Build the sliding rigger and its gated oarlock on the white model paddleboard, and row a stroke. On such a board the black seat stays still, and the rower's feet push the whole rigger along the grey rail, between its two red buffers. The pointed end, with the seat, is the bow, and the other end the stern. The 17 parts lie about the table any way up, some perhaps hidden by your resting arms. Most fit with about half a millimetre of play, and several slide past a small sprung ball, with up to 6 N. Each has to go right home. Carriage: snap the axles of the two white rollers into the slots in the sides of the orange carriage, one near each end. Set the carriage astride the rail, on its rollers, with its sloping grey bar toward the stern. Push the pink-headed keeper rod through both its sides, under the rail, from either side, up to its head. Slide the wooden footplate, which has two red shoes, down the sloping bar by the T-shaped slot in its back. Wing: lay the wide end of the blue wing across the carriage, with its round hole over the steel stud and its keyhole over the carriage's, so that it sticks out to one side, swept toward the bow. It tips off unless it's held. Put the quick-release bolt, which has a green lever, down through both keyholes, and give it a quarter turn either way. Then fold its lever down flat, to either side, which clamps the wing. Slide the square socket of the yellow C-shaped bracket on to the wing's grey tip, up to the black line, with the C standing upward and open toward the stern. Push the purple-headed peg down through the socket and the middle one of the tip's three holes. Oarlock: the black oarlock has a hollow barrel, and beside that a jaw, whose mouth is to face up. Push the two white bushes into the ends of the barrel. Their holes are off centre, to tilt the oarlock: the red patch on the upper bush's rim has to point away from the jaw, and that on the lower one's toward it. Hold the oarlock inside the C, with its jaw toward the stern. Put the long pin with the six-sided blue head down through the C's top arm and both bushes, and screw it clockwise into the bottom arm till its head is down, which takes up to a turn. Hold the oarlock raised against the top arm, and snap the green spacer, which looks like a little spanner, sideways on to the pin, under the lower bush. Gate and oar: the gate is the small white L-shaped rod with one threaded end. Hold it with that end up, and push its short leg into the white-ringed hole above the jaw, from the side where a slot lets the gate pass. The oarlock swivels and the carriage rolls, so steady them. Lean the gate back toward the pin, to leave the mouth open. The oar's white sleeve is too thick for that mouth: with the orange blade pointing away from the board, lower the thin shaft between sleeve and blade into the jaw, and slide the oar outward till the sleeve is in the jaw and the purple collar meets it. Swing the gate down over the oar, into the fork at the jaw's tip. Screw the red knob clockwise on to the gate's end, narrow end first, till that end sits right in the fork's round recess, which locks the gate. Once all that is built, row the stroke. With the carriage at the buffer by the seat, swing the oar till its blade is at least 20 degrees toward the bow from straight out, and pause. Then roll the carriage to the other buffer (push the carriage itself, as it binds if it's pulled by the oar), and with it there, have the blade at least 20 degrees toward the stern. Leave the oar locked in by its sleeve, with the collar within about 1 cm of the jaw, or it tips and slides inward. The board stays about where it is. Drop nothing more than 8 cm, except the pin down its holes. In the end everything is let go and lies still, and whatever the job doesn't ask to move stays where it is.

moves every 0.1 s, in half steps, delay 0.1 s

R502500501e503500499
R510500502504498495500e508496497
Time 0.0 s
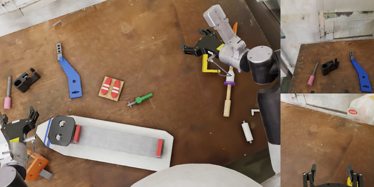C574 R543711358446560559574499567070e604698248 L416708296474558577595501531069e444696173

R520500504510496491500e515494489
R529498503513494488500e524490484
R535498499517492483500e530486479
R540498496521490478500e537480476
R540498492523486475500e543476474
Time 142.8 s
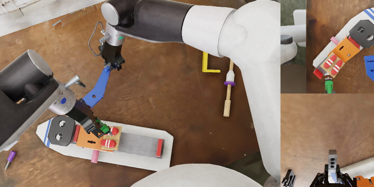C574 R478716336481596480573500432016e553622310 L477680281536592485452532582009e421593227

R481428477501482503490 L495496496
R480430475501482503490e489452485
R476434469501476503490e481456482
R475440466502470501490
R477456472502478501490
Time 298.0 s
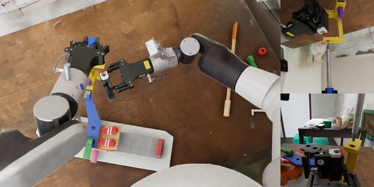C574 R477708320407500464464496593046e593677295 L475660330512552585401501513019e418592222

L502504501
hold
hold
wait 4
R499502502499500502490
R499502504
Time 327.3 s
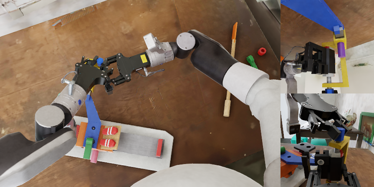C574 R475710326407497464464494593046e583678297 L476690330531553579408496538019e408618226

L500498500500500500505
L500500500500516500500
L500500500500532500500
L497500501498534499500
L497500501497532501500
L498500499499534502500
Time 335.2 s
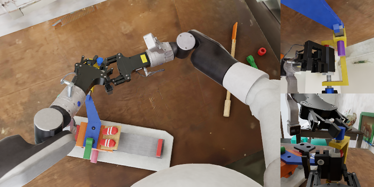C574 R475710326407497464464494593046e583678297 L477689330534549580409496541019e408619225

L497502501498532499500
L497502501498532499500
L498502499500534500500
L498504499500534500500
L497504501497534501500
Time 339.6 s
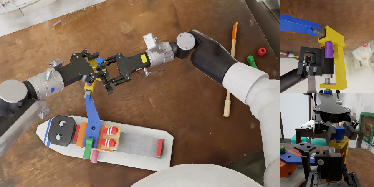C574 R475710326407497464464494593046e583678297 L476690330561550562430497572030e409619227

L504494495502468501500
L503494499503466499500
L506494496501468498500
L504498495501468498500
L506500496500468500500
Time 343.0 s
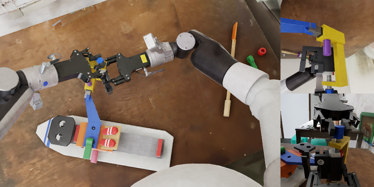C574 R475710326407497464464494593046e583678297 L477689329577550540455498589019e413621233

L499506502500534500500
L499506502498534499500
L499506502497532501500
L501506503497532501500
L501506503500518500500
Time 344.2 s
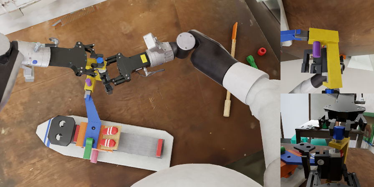C574 R475710326407497464464494593046e583678297 L477689329586550511487499599019e425630247

L500502500500500500511
L501500498500500500507
hold
hold
hold
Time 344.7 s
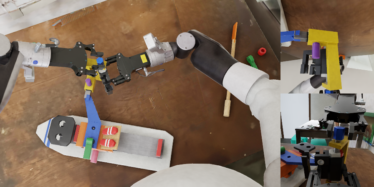C574 R475710326407497464464494593046e583678297 L477690329585551512487499599030e423629246

L501496498500486500500
L500494500500472500500
L496494494500468500500
L498494495502468501500
L498496493500468500500
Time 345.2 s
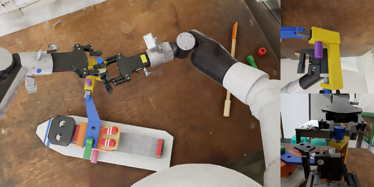C574 R475710326407497464464494593046e583678297 L477690330580551533463498593030e416624238

L500496494500468500500
L500496494500466500500
L502494494500466500500
L502496494502468501500
L502496494502468501500
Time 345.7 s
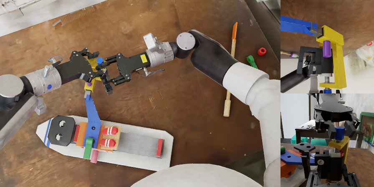C574 R475710326407497464464494593046e583678297 L476689330566551555438496578030e409620228

L502498494500468500500
L504496495500468500500
L506496496501468498500
L506496496501468498500
L507500494500468500500
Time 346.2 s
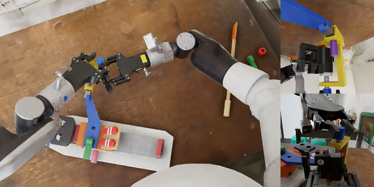C574 R475710326407497464464494593046e583678297 L476689331542550576414495551030e407619224

L507500494500468500500
L509502495500484500500
L510502495
L504500500
L504500500
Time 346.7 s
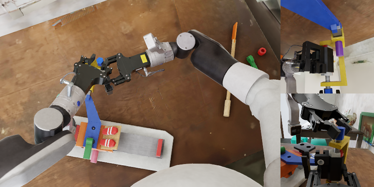C574 R475710326407497464464494593046e583678297 L476689330531550581408495539030e408620225

L504500500
L504500500
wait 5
L500500500499500497500
L500500500499500497495
L497500501500498500495
L496500500500498500490
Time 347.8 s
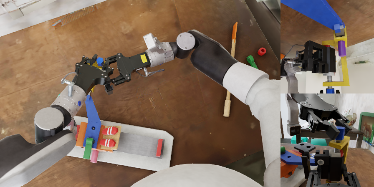C574 R475710326407497464464494593046e583678297 L477689330532550581408496539026e408620225

L498500499500500500490
L500500500500500500490
L498500499500500500491
L498500499500500500495
L498500499500500500495
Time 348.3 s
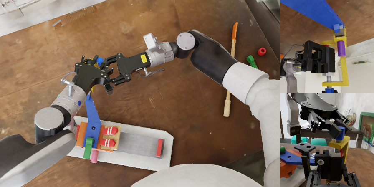C574 R475710326407497464464494593046e583678297 L477689330532550581408496539019e408620225

L498500499500500500495
L498500499500500500505
L500500500500514500500
L500500500498530499500
L498500499498534499500
L497500501500534500500
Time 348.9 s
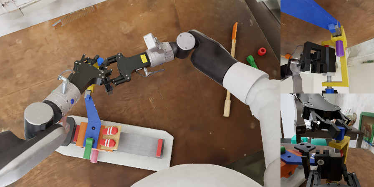C574 R475710326407497464464494593046e583678297 L477689330546550573416497555019e407619224

L497502501499534502500
L497502501497534501500
L497502501497532501500
L499502502500532500500
L499504502500534500500
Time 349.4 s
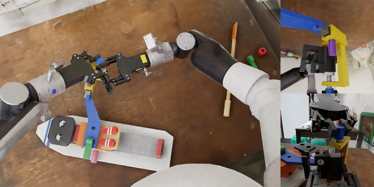C574 R475710326407497464464494593046e583678297 L477689329567550554438498579019e409620228

L499504502498534499500
L499504502497534501500
L499506502499534502500
L501506503500534500500
L501506503498532499500
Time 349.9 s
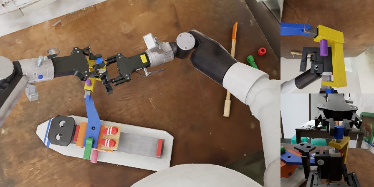C574 R475710326407497464464494593046e583678297 L477689329580551532464499593019e415623236

L501506503497532501500
L501506503499534502500
L500506504500520500500
L500506504
L499504502
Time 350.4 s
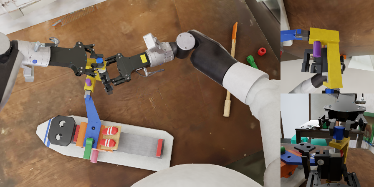C574 R475710326407497464464494593046e583678297 L477689329586550511488500599019e425630247

hold
hold
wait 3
L499502502499498502514
L499502502499498502512
L501498498500500500507
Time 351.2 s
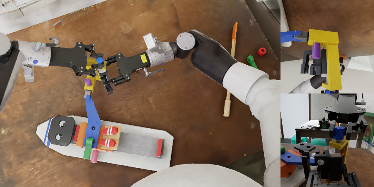C574 R475710326407497464464494593046e583678297 L477690329585551511487500599026e425631247

L501494498
L501494498
L502494501
L502492501500486500500
L501490503502472501500
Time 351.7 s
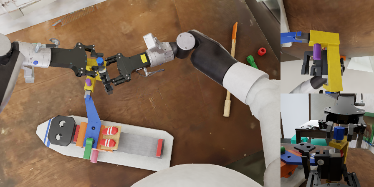C574 R475710326407497464464494593046e583678297 L478691330584551516482500598030e423629245

L498488495502468501500
L498490493503468499500
L501492492501468498500
L502492494500468500500
L502490494500468500500
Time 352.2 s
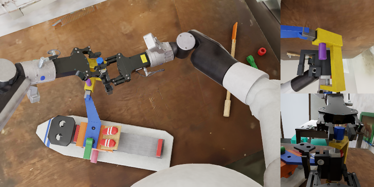C574 R475710326407497464464494593046e583678297 L477691330576551540454498589030e413623234

L502490494501468498500
L502490494503468499500
L504492495502468501500
L506492496500468500500
L506492496501468498500
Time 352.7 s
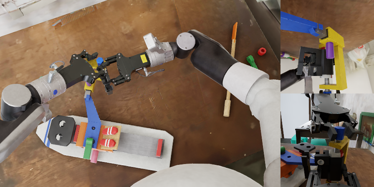C574 R475710326407497464464494593046e583678297 L476690330558551563428496569030e408620226

L506492496503468499500
L507494494503468499500
L509494495501468498500
L509496495501468498500e507498514
L510496495500484500500
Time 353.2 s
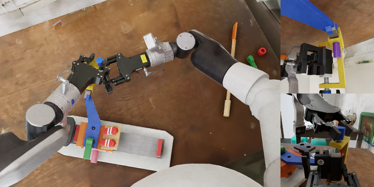C574 R475710326407497464464494593046e583678297 L475690330534550580409495542030e407620224

L512496496
L504494500
L504496500
L504494500
L504494500
L504496500
L504496500
L504496500
L504496500
L504496500
L503496499
L503496499
hold
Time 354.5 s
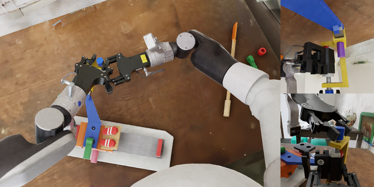C574 R475710326407497464464494593046e583678297 L476689330531550581408495539030e408619226

hold
L500496500
L500496500499500497500
L500496500499500497495
L497498501498500499495
L497498501500500500490
L497498503502500501490
L497498503500500500490
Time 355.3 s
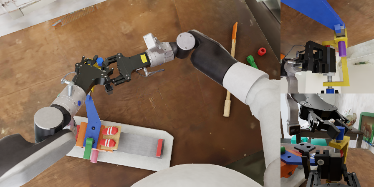C574 R475710326407497464464494593046e583678297 L477689330532550580408496539019e408619225

L497498501500500500491
L497498501500500500491
L497498501500500500495
L497500501500500500495
L497500501500498500495
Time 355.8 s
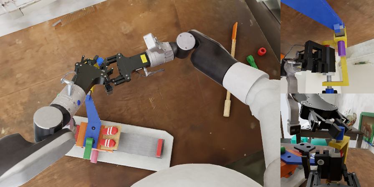C574 R475710326407497464464494593046e583678297 L477689330532551580408497539018e408619225

L497500501500498500505
L500500500500514500500
L500500500500530500500
L498500499498534499500
L497500501498534499500
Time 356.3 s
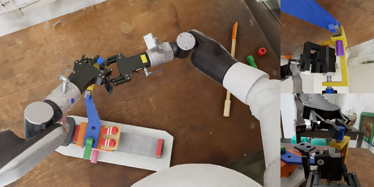C574 R475710326407497464464494593046e583678297 L477689330546551573416497555018e408619225

L497500501500534500500
L497502501500534500500
L497502501498532499500
L497504501498532499500
L499504502498534499500
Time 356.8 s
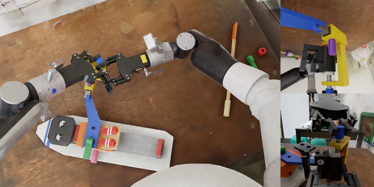C574 R475710326407497464464494593046e583678297 L477689329567551554438498579018e410619228

L499506502498534499500
L499506502500534500500
L499506502500534500500
L499506502498532499500
L499506502497532501500
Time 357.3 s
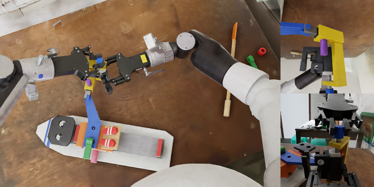C574 R475710326407497464464494593046e583678297 L477689329581551529466500594018e417623238

L500506500497534501500
L499508502500534500500
L501508503500518500500
L500508504
L497504501
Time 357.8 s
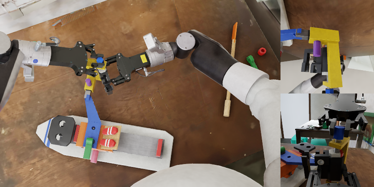C574 R475710326407497464464494593046e583678297 L478689329585551511487500599018e425630247

L497504501
hold
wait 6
L500502500500500500514
L500502500500500500513
L501500498500500500509
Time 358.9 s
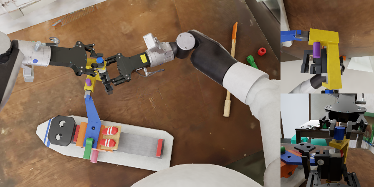C574 R475710326407497464464494593046e583678297 L477690329585552511487500599029e425630248

hold
L503496497
L503496499
L501496498
L500494500500486500500
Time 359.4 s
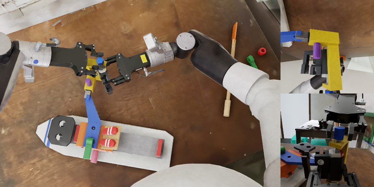C574 R475710326407497464464494593046e583678297 L477690329585552511487500599030e424629246

L501494503500472500500
L498492495502468501500
L500492494503468499500
L501492492501468498500
L503492493500468500500
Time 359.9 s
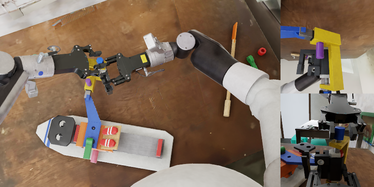C574 R475710326407497464464494593046e583678297 L477690330577552537457499590030e415623236

L503492493500468500500
L502492494501468498500
L503494493503468499500
L505494493502468501500
L505494493500468500500
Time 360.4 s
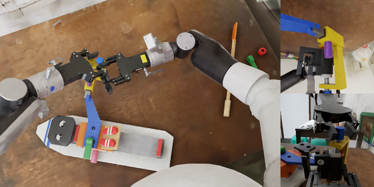C574 R475710326407497464464494593046e583678297 L476690331562552559433497574030e409619227

L506492496501468498500
L506492496501468498500
L506492496503468499500
L508492497503468499500
L508494497501468498500
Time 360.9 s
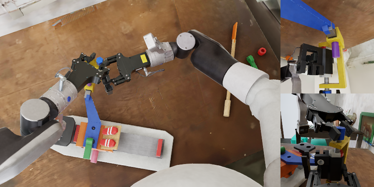C574 R475710326407497464464494593046e583678297 L475690331537551578411496545031e407619224

L510496495501484498500
L512496496
L505498498
L505498498
L505496498
L505498498
L505498498
L505498498
L505496498
L505496498
L505498498
L504498500
L504498500
L505496498
L503496497501500498500
L503496497501500498495
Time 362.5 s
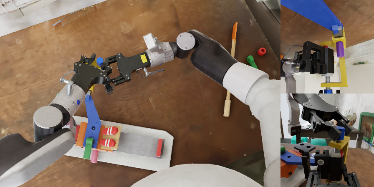C574 R475710326407497464464494593046e583678297 L476689330532550580408496539031e408620225

L503496499501500498495
L503498499501500498490
L503498499501500498490
L503498499500502500490
L501498498500500500491
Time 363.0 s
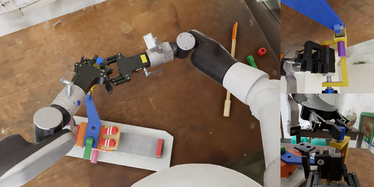C574 R475710326407497464464494593046e583678297 L476689330532550581408497539019e408620225

L500498500500500500495
L500498500500500500495
L500498500500500500495
L500500500500500500505
L500500500500516500500
L501500498498530499500
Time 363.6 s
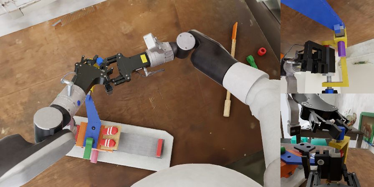C574 R475710326407497464464494593046e583678297 L477689330534550580409497541019e408620225

L498498499498532499500
L498500499498534499500
L498500499498534499500
L497500501500534500500
L497500501500534500500
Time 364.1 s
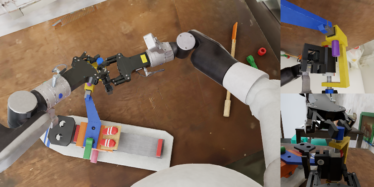C574 R475710326407497464464494593046e583678297 L477689329560550562429498570019e408620226

L497502501498532499500
L499502502497532501500
L499502502497534501500
L499502502498534499500
L499502502500532500500
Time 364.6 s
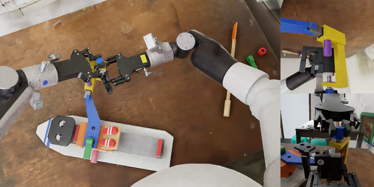C574 R475710326407497464464494593046e583678297 L477689329577551539455500589019e413622234

L499504502500534500500
L499502502498534499500
L501504503497532501500
L501504503499534502500
L501504503500520500500
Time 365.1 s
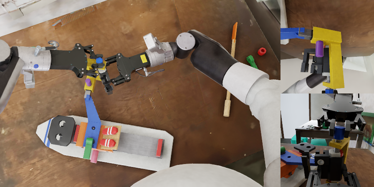C574 R475710326407497464464494593046e583678297 L477689328585551512486501599019e422628244

L500504504
hold
hold
hold
L500500500500500500514
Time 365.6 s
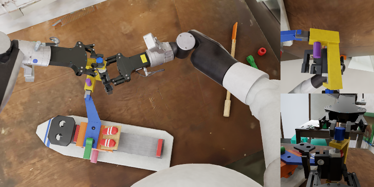C574 R475710326407497464464494593046e583678297 L477690329586551510488501599019e426631248

L500500500500500500512
L500500500500500500507
hold
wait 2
L502498501500484500500
L502496501500470500500
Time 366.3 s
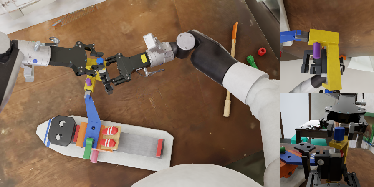C574 R475710326407497464464494593046e583678297 L477690330585551513485501599030e425630247

L497492492500468500500
L498492495502468501500
L498494493502468501500
L500494494502468501500
L500494494500466500500
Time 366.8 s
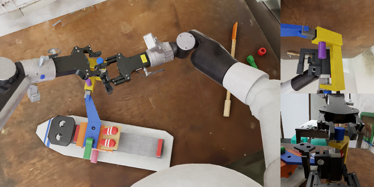C574 R475710326407497464464494593046e583678297 L477690330576551540455499589030e414623235

L501494496500466500500
L501494496500468500500
L502494494500468500500
L502494494502468501500
L504494495503468499500
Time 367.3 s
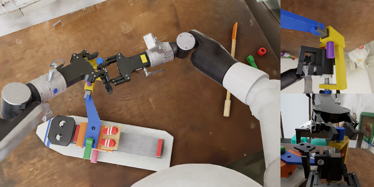C574 R475710326407497464464494593046e583678297 L476690331557551565426497567030e408620226

L504494495501468498500
L504496495500468500500
L506496496500468500500
L506498496500468500500
L508498497500482500500
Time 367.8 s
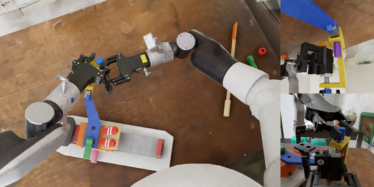C574 R475710326407497464464494593046e583678297 L475690331535551579410497543030e407620224

L510498495
L505498498
L505498498
L504498500
L504498500
